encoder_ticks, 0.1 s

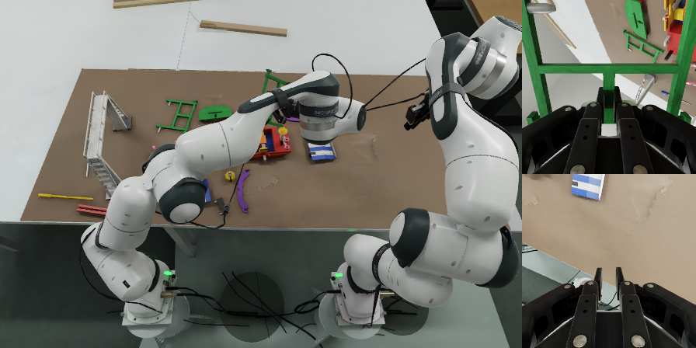R joints -23 -21 1 -111 10 82 -42, 387 -477 350, -7 20 -98, 37 -90 -21, 19. L joints -48 35 -26 -65 71 67 27, 509 -46 311, 57 68 -47, -77 24 -59, 12. Camera -189 -7 1126, 46 -1 -89, 0 -100 2
1789,1809,2063,787,2163,2976,1565,19,1500,2450,1757,1313,2858,2815,2354,12

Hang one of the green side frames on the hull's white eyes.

1789,1809,2063,786,2163,2981,1565,19,1554,2380,1760,1171,2904,2925,2442,0
